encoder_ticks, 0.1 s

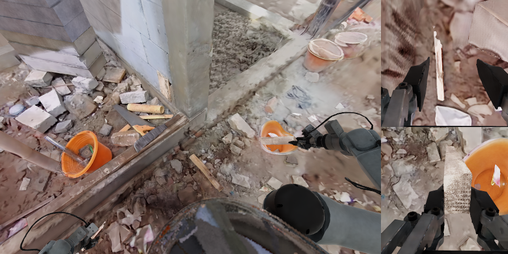R joints -148 57 100 97 47 -20 -46, 82 -676 406, 55 -5 -83, -7 -100 2, 22. L joints -19 -39 103 -75 -38 8 20, 465 344 150, 20 -16 -97, -97 -14 -18, 52. Camera 112 0 1235, 39 -36 -85, -67 -74 0
367,2698,3180,3148,2578,1822,1526,22,1833,1607,3217,1192,1613,2143,2281,52

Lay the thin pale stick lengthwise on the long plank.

359,2654,3194,3055,2554,1825,1533,0,1893,1523,3204,1357,1566,2140,2338,45
